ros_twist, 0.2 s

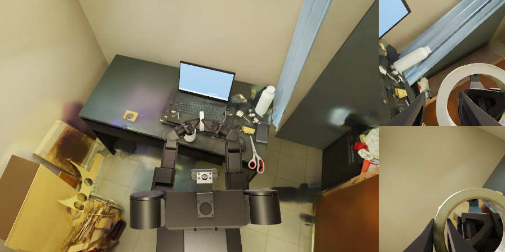R 457 -28 298, 43 87 25, 50 1 -87, 15. L 504 -8 225, 44 -86 25, -50 0 87, 42. Camera -118 44 1298, 48 0 -88, -2 -100 -1

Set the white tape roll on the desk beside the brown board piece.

right_twist: {linear: {x: 0.000, y: 0.000, z: 0.000}, angular: {x: 0.00, y: 0.00, z: 0.00}}
right_gripper: {position: 0.001}
left_twist: {linear: {x: 0.000, y: 0.000, z: 0.002}, angular: {x: 0.00, y: -0.03, z: -0.01}}
left_gripper: {position: 0.034}
